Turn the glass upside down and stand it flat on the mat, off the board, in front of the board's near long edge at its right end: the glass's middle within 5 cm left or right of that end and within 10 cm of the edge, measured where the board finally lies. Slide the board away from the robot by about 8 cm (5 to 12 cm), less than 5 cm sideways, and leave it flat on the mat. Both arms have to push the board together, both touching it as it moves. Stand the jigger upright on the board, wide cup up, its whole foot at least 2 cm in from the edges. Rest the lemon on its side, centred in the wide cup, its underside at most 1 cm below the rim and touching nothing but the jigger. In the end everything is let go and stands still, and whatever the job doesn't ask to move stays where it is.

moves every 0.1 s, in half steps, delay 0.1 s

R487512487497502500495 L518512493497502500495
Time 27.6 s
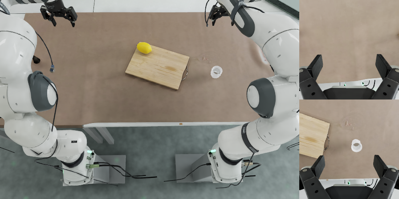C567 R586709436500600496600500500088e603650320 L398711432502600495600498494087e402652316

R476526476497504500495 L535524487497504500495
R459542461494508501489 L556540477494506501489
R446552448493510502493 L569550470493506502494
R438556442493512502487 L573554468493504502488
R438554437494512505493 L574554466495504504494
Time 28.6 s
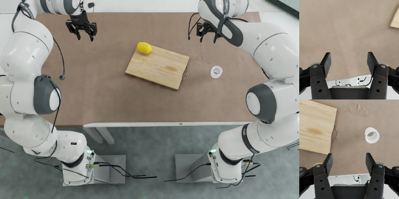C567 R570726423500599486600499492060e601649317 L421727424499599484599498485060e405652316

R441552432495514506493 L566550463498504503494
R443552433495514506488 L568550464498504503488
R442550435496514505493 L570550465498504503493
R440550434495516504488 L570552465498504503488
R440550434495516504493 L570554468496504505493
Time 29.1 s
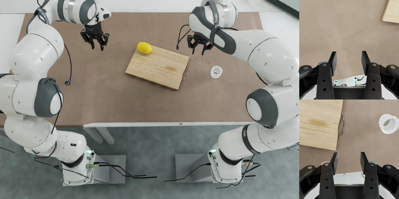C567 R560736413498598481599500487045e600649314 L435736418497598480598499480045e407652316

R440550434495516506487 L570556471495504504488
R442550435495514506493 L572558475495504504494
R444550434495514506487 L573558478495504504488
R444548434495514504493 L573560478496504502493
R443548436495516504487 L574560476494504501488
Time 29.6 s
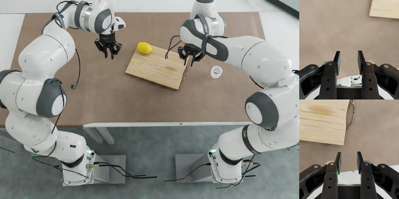C567 R549747403495597475598500481029e599649314 L449745411494597476597500475029e410653318

R442548438495516504493 L572558475494504501493
R441550439494516505488 L572558475493504502488
R441552439494514505493 L575556475493502502493
R443556443494514505488 L577558476494502501488
R442560445494514505493 L577558479496504502494
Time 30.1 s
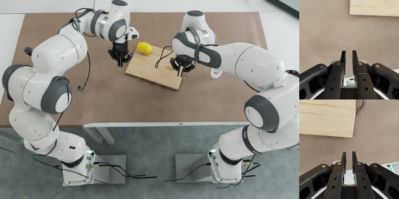C567 R539756392493596471597500474013e597649313 L462756405491595471595500470013e414655324

R447564454495514504491 L571560484496502502490
R452568461495512504500 L564562486496502502500
R462564471495512504495 L549562495496500502494
R469560478495510504500 L537558501
R477550484498508503500 L525552507
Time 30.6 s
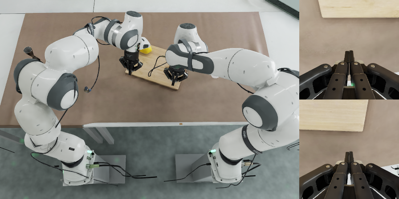C567 R531767385491595469595499470002e595650315 L474767400489594468594499467002e418658329

R479544489498508503500 L518544509502500501500
R482536491498508503500 L513536510
R485532491498508503500 L510532510
R485526493499506504499 L507528510
R485524493500506503498 L504526511
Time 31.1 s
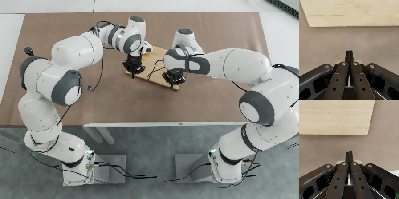C567 R530775383490594468595499469001e594651319 L477775399490594466594498466001e420660333

R485518493500506503499 L500518510
R486516492 L500518510
R488518493500506503498 L498520509505500504498
R488520493500506503499 L498522509505500504498
R488522493 L498526509505500504498
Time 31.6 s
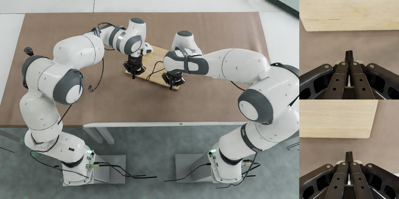C567 R530777383490594468595499469001e593651321 L477777399490593466594498466001e420661335

R488518493 L497522508505498504498
R488514493 L497516508505498504498
R488508496 L495512506505498504498
R488506496 L495508506505500504498
R488504496 L495506506506500505498
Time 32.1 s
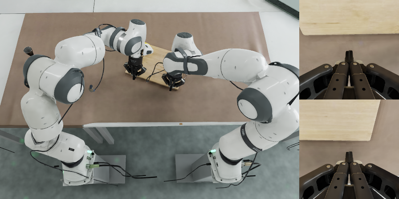C567 R530780383490594468595499468001e593651322 L478779399490593466594497466001e421662336

R488504496 L495506506506500505498
R491504495 L496506505
R495504496 L499504502
hold
hold
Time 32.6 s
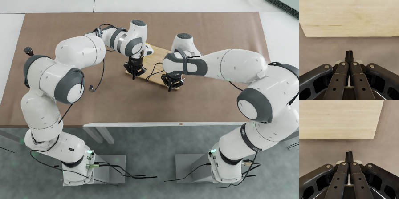C567 R528780382488594468594500467001e593651322 L477780400489594468594500466001e421662336

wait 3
R502508501 L500508500
R500520500 L498520499
R500530500 L500530497
R500536497 L500538497
R498534499 L498536499
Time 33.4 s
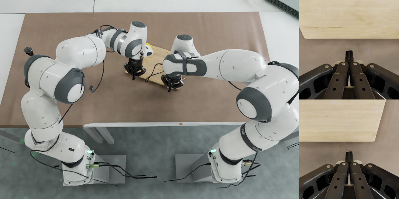C567 R528783382488594469594501466001e592652323 L477783400488594469594500466001e421662336

R498528499 L500532500
R498520503 L499524504
R498514506 L498520506
R497510513 L496518512
R497508520 L495520519
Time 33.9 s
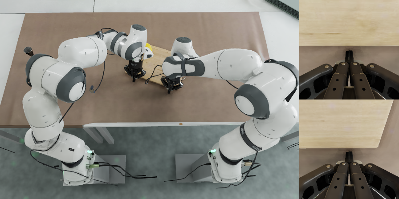C567 R528786382488594468594500465001e591653325 L477787400488594468594500466001e421663338

R496508528 L493520525
R494506534 L493520532
R494508538 L491520538
R495508539 L492522540
R495508542 L494520541
R498512542 L494524538
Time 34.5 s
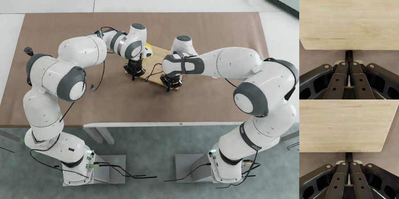C567 R527786385486594469593502464001e591653327 L476787402488594469594501466001e421664339

R500512543500494497498 L494524538
R500514543498494496498 L492524537e505528536
R503516545499494494498 L491528541
R504520551501494496499 L490522543
R505522552501494496499 L491524541
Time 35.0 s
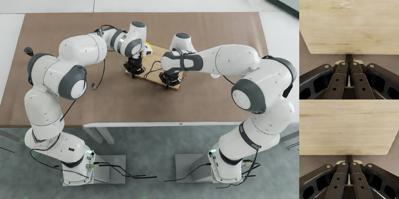C567 R525786389485594468593502464001e591655330 L476787406488595470594501467001e422665340

R505526552501494496498 L491528541
R507528553502494494499 L490526543
R507532553502494494499 L490524545e505532539
R509528560502494494498e488528551 L489524550
R509526567502494494499 L488520554e507536543
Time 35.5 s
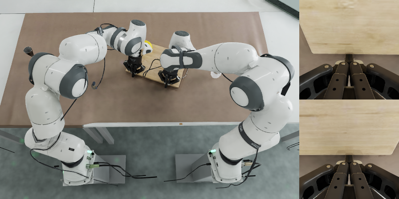C567 R524786391485593467593503464001e590656333 L476787408488595470594502467001e422666342

R509526570502494494499 L488524559494502498498
R508528575502494494499e486534560 L489522557494502498498e506538545
R507532579502494494499 L488524561494502498498
R508534572500496493499e485536562 L488528554494502498498
R508534572500494493498 L491526548495504496498e505536539
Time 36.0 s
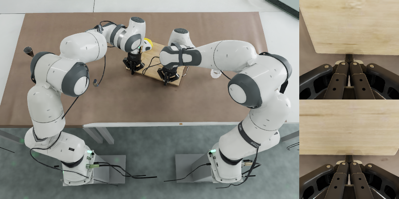C567 R523786396485593467593503465001e589657336 L475787412488594469595502468001e422668344

R509538570502496494499e484538561 L490526553495504496498
R508536575503496492499 L489526550495504496498
R514534587505494491499e484542566 L491528548
R513536591502494491499 L491524551e505538539
R510540579500494493499 L490524555
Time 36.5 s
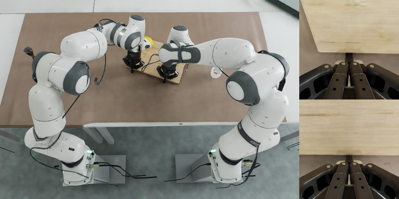C567 R521786399484593467593503464001e589659338 L474787416488594469595502468001e422670346

R513534581502494491499e484542563 L491528548
R511538584502494491499 L492528547
R512540580502494491499e483546565 L491530544
R510544586502494491499 L490530545
R513544575502494491499e482546562 L492530537
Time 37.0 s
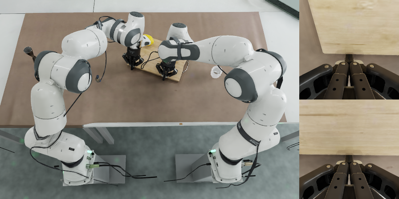C567 R520786403484593467593504464001e588661341 L473787420488594469595501468001e423672349

R511548577502494491499 L491532538
R512550570502496491499 L492536534
R516548565503496492499e484542551 L491532531
R515546569505496491499 L490532535e506534532
R515546569505496491499 L489532540
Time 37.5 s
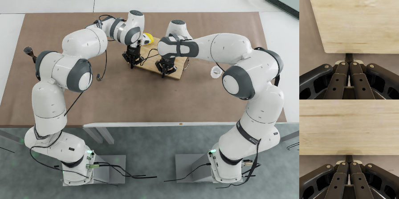C567 R519786407484593466593503465001e588663345 L473787423488594469595502468001e423674350

R516550568505494491499e483544552 L489532537
R516550568505494491499 L491532531
R520550566506494489499e482542549 L492532527
R521548564505494491499 L492532527
R520552553505496491499 L493532525
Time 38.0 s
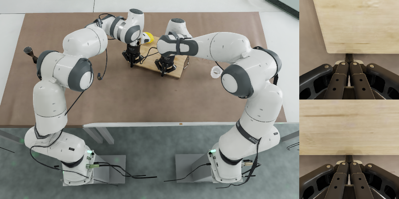C567 R519786410484593466593503465001e587664346 L473787425488594469595501468001e423675351

R500500500500500500499 L500500500500500500498
L500500500
hold
hold
hold
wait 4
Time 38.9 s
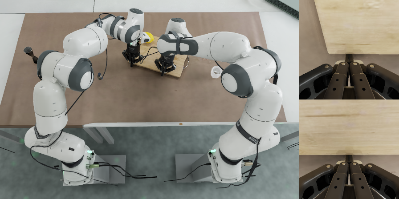C567 R518786410483593466593504464001e587664347 L473787425488594469595502468001e423675352

hold
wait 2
R499480489 L497480488
R494460478 L493460477
R507432465501504498514 L492426458502498491498
R524406456504510495500 L492394441505498481498
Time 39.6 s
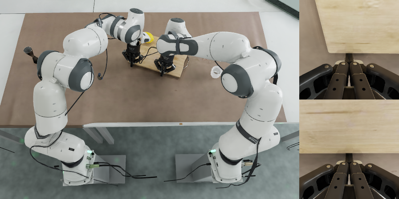C567 R517785409483592466593504464002e588663346 L473785425488594469595502468001e423674350

R558412461506518492511 L501392440507496468514
R586426470507522490500 L505404448511498456509
R604446479509526489505 L509424456513498450515
R611462487507528488507 L511440460515498448500
R609470493509528489515 L516448462516496447513
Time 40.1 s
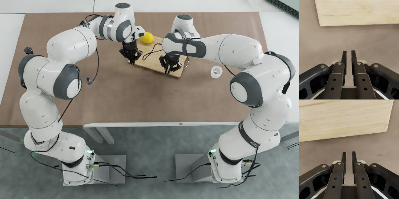C567 R527774407484594471589501453016e592656335 L476769419510596475594482471014e417662337

R605474498510528490508 L520450465517496448506
R603474501510528490515 L521448466519498449513
R603472501511528489508 L521444466518498451507
R603470501513528487515 L521442466518498451513
R604470502514528488508 L522442469519498449506
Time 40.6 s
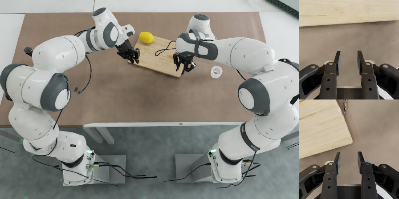C567 R545772408485596477578498438035e597652325 L481760415544589485584454472031e412654323

R607470502514526485515 L523442470521496450513
R610470501514526485508 L522442471521496450507
R610470501515526484515 L524442473521496450513
R609470503515526484508 L522440474521496450507
R608468500513526483515 L522440474521496450513
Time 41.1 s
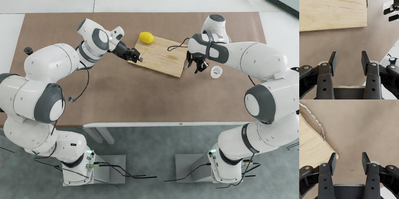C567 R562769410487598485565497424054e600650317 L487751412571570496566431470048e410651313

R608468500512526484508 L522436474521498450507
R607468502512526484515 L525432471519498449513
R606470503514526485509 L528428471520498447506
R602470503514524485514 L528426471522498446513
R597472502514522485507 L529426472522498446507
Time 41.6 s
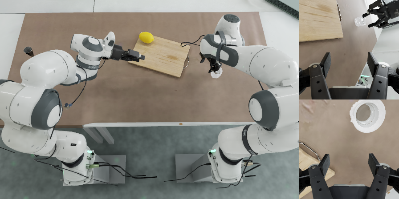C567 R580766412492599492549497413073e602648310 L491743409590544506543417465064e409650308

R587478499511520486511 L529426472522498446513
R575486497510516487505 L528424474522498446506
R561496496509512489507 L528424476523496447512
R548502497507508490500 L527428478522496449506
R536500495506506492500 L521442483518498461506
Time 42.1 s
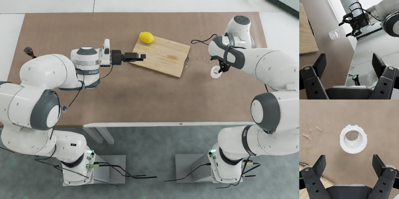C567 R593765413496600497538499407085e603648307 L496733405599512512516411457081e408650307

R528502496505504494500 L517452488516498467500
R525504497505502494500 L515456494515498471500
R524506498505500494500 L513464500513498477500
R521510499505500494500 L509472502511500483500
R520510500503500492500 L508478503509500489500
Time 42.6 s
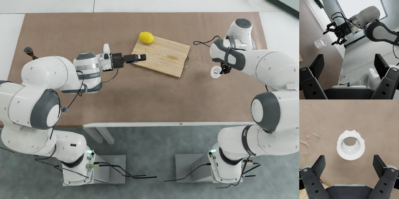C567 R595768413497600499535500406087e603648307 L498727403599496514503412453084e408650308

R517512501502498494500 L506478505507500490500
R516512502502498494500 L506478505507500490500
R515514504502498494500 L506478505507500490500
R515510507502498494500 L506484505506500492500
R515506507 L504490505504500495500
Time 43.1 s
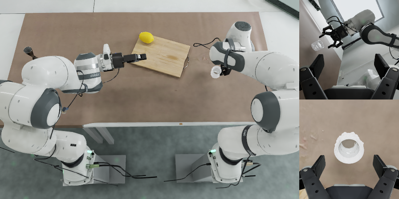C567 R596771412498600499534500406086e603648308 L499725403599492513500413451084e408650308

R514500505 L504496505
R514498505 L502498504
R514496505 L502498504
R511496506 L502498504
R506498505
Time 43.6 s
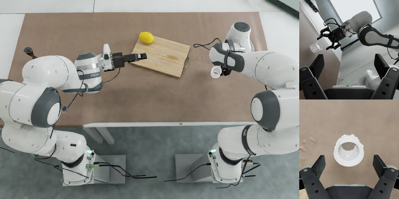C567 R597771412499600500535500406086e603648308 L499725403599491513499414450084e408650309

hold
hold
R494498501
R494498501
hold
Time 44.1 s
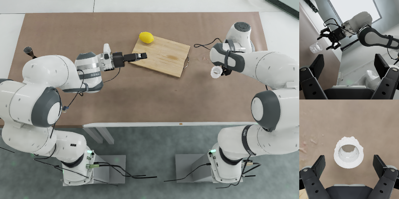C567 R598771413500600500535500406086e604648308 L499724403599490513499414449084e408650309

hold
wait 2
R502512501
R502524501
R500534500
R501542498
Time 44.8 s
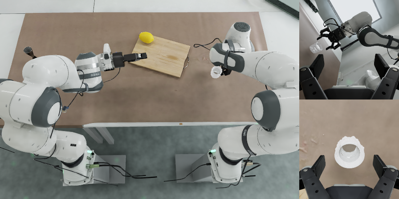C567 R598772413500600500535500406086e604648309 L499724403599490513499414449084e408650309

R501542496
R502540494
R502534494
R502528494
R502526494
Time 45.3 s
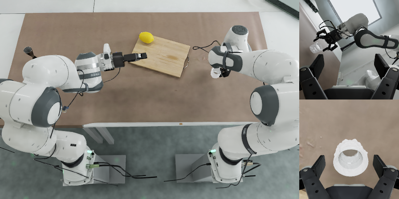C567 R598778413500600500535500406086e604649313 L499724403599490513499414449084e408650309

R502524494
R500526493
R500526493
R500522493
R500516493
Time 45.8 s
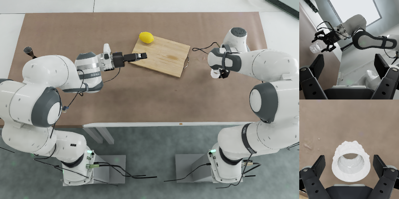C567 R598781414500600500535500406086e604649315 L499724403599490513499414449084e408650309

R500510493500500500460
R500508493500500500460
R502506494500500500460
R501504496500500500460
R501504496500500500460
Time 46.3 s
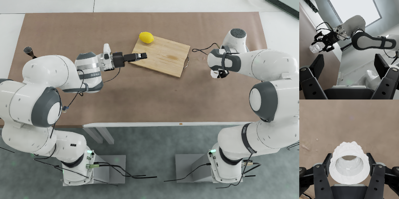C567 R598782413500600500535500406064e604649316 L499724403599490513499414450084e408650309

R501504496500500500460
R501504496500500500460
R501504496
R501504496
R501504496
R501504496
R501504496
R501504496
R501504496
R501504496
R501504496
R501504496
R501504496
R501504496
R501478496
R499454494
R479422494500500513490
R458392493503500525490
R430384492505500539490
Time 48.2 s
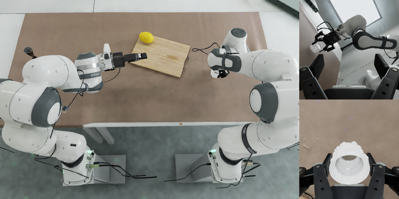C567 R597780413499600500535501406064e604649314 L499725403599491513499414450084e408650309

R413390491509496547490
R405404490510494553490
R400416489508494555490
R400426486508494555490
R399428483510494556490
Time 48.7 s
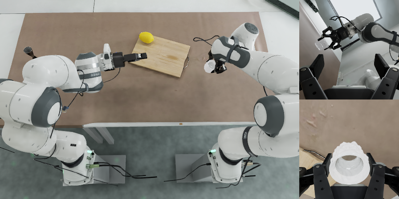C567 R583766413473596505531514406064e605648304 L499725403599491513499414450084e408650309

R399426483512494557490
R398422482512494557490
R398418482513494558490
R397414483515494559490
R398412485515494559490
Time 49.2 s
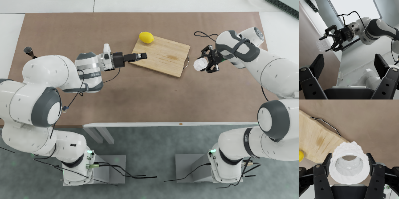C567 R566758411445583509524526406064e607648301 L499725403599491513499414450084e408650309

R398410485516494558490
R397408486518494559490
R397406486518496559490
R399406487519496560490
R400404489519496560490
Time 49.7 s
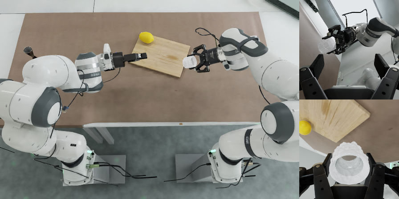C567 R549749410422561512514536408064e609648300 L499725403599491513499414450084e408650309

R402402490519496560490
R404402494519498560490
R406404498519498560490
R410410502520498559490
R421418507520500553490
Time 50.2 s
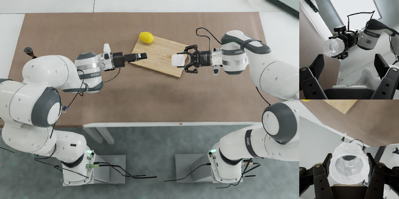C567 R532739406407533514502543410064e609648301 L499725403599491513499414450084e408650309

R430426512518500549490
R441432515515502542490
R449434517516502538490
R458436518517502533490
R464436518517502531490
